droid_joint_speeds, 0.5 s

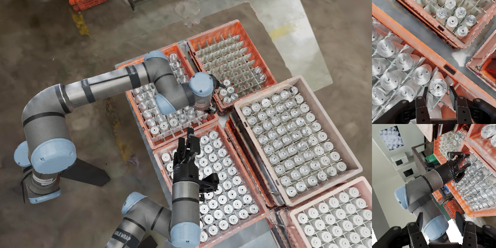R joints -67 -78 -120 0 116 107, 509 -103 461, 61 74 -28, -50 8 -86, 62. L joints -106 -121 -65 -79 94 -41, 671 -2 212, 9 4 -99, 43 -90 0, 41. Camera 370 -273 1265, 19 24 -95, 78 -63 0

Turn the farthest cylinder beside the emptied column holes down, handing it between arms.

[0.00, 0.00, 0.00, 0.00, 0.00, 0.00, 0.30, 0.00, 0.00, -0.02, 0.02, 0.00, 0.00, 0.53]
